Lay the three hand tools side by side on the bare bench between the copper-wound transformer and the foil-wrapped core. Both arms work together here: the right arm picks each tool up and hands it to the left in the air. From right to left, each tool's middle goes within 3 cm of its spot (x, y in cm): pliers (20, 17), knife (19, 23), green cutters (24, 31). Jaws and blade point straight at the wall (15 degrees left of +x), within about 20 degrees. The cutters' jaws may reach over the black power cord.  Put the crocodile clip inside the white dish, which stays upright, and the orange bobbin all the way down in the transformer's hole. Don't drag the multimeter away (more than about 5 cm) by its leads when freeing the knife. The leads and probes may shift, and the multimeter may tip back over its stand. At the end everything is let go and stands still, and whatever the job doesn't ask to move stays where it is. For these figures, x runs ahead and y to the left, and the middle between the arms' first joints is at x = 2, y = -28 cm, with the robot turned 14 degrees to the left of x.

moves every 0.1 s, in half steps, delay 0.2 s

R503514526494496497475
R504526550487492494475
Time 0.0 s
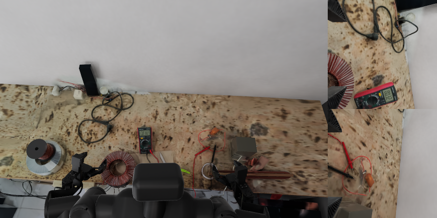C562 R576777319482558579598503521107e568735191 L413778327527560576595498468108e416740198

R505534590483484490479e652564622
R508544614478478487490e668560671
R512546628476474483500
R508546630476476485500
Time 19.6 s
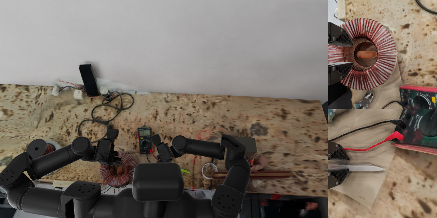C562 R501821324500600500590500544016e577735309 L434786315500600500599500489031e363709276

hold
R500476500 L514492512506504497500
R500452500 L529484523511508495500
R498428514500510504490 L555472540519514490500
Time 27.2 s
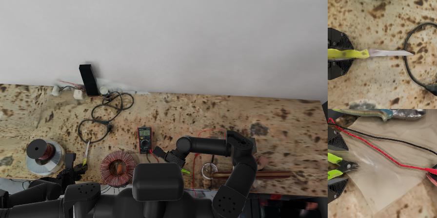C562 R513821316499600501554500584049e583727311 L381820320502586551600500495019e361690248

R500502498500500498460 L500502498498500500511
R502502500500500500473
R500500500500500500475
R500500500500500500475
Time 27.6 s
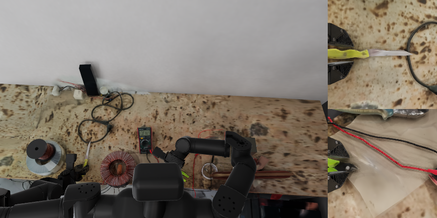C562 R513821316500600500554500584026e582727311 L381820319502586551600500495030e360691249

R500500500500500500475
hold
R500480500 L502472500
R500460500 L502446500
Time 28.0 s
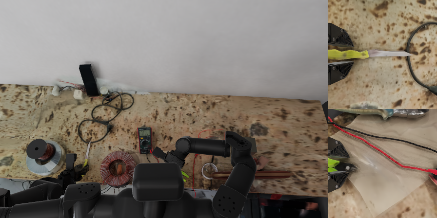C562 R513821316500600500554500584026e582727311 L381820319502586551600500496030e361689248

R499440510500508502490 L512420515504502501500
R498432516500514504490 L527408525506506501500
R495436529499528506490 L557414551512512503500
R494444533497540508490 L575428569515516504500
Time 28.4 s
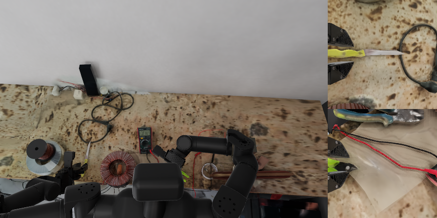C562 R513812316499600498558502581026e585723311 L384807321502586551600501494030e362684244

R496446537497546508490 L592438577515520504500e494506531
R496446533497546508490 L594440579517520504500e491512539
R494448537497544510490 L598442575517522504500
R494448537497544510490 L596444573514520502500
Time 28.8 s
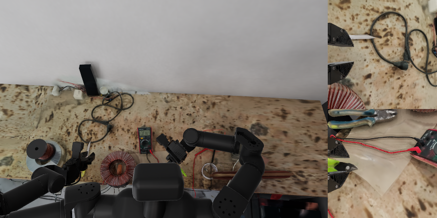C562 R511801321492600496580509559026e590718310 L400794335505580560598506482030e362684246

R494452547499546508490 L602444572514520502540
R490456554501548506490 L607444569515520504540
R488464566503548506490 L616450556513520504531
R485468574503546506490 L621454548510520503513
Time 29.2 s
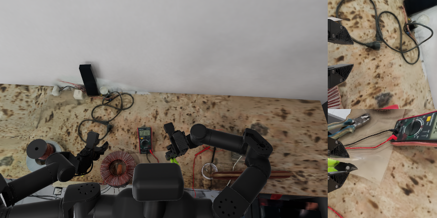C562 R510792330485599498594515530026e594715307 L419784349511575565595512470058e360692257

R486474582504546503490 L627462533508518503500
R482478587504546501490 L630466526508518503500
R480478587504546501490 L636474511504518501500
R480478587504546501490 L632480506502514502500
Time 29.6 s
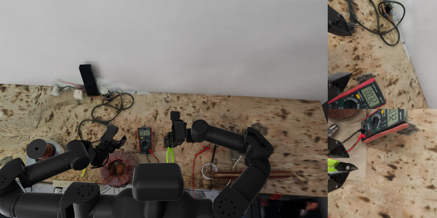C562 R507787346483598505599517497026e593715309 L443777356517571568590517460070e363706274

R480476585504546503490e465492526 L633484502500514502500e573600602
R478476587504548503490e461490529 L633486500500514502500e589598598
R482478581506542501490 L631488498500512500500
R484482568504536501490 L624490495500512500500
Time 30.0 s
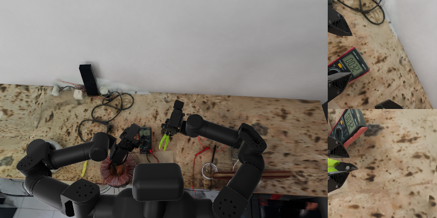C562 R503783363485598514591519464026e586715313 L469773356521571567585520452070e376722295

R488486550502526502490 L594492496500510502500
R492488537502518502490 L566496498498508502500
R494492519502508500490 L531498502
R499492508 L510500501
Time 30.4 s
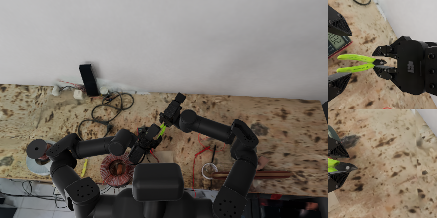C562 R501782374488598518582520447026e580715317 L489772355525572565582520446070e391731307

R498494502
R500496502
R500496502
R500496502
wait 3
L503516512
L505530524498502500500
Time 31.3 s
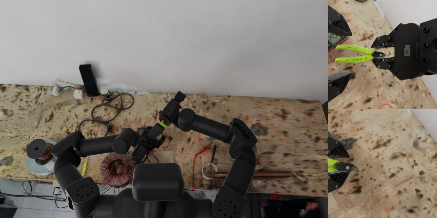C562 R501781375488598519582520446026e579715317 L490771356525572565581520446070e394732309

L508540529
L508540533498502502500
Re502486504 L509536527
Re502484504 L509530525
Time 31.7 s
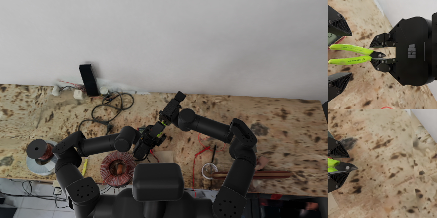C562 R501781375488598519582520446026e579714317 L492778361526573564580520444070e395733310

L506516513500500500460
L502506502500500500460
L500500500500500500460
L500500500500500500460
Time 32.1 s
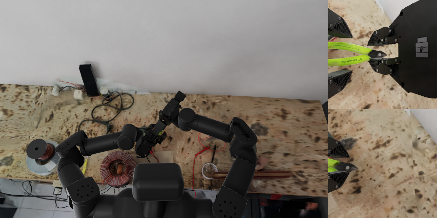C562 R501780375488598519582520446026e579713318 L493782364526573563580521444043e397734310

L500500500500500500460
L502500500500500500460
L502498500
R500500500500500500526 L500498500
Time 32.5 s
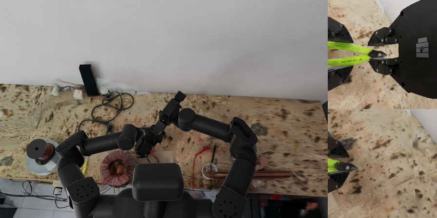C562 R501781375488598519582520446026e579713318 L493782364525573563580521444043e397734310

R500500500500500500526
R502482498500500500523 L483492480
R503466496500500500510 L465484458
R504448483502496502500 L426484455500496500490
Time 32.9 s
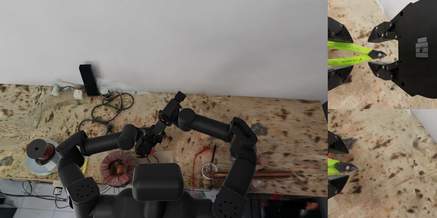C562 R501779374488598518582520447049e581711317 L491781361525573563580521444043e392733307

R504442469504490501500 L398488460500494502490
R496478450508478499500 L374496475499490504490
R486516433512466499500 L369500484499490504490
R482546418512460499500 L362500491499488504490
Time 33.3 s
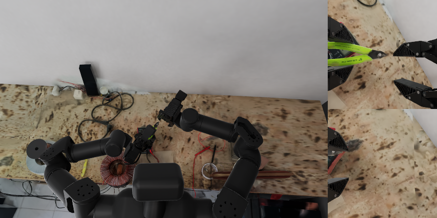C562 R501771369486597521586522454051e584710316 L474780355522574564582521447043e380727297

R482552416512460499500 L362500489499488504490
R481554414510460499523 L362500491499488504490
R481552414510458499523 L364502489499488504490
R483552413512460499518 L363508487499486504490
